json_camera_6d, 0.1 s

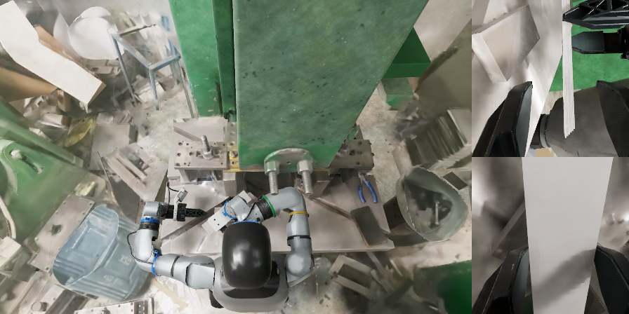R -23 193 998, -17 26 95, -64 -76 9, 45. L -117 203 991, 98 9 20, 21 -21 -95, 46. Camera 1053, -2 -48 -88
{"right": {"position": [-0.023, 0.193, 0.998], "rotation": [-0.750, 0.594, -0.291, -0.640, -0.763, 0.095], "gripper": 0.045}, "left": {"position": [-0.117, 0.203, 0.991], "rotation": [0.047, -0.972, 0.229, 0.214, -0.214, -0.953], "gripper": 0.046}}

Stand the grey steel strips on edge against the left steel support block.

{"right": {"position": [-0.029, 0.190, 0.996], "rotation": [-0.764, 0.574, -0.295, -0.618, -0.782, 0.079], "gripper": 0.000}, "left": {"position": [-0.119, 0.200, 0.986], "rotation": [0.021, -0.967, 0.253, 0.193, -0.244, -0.950], "gripper": 0.045}}
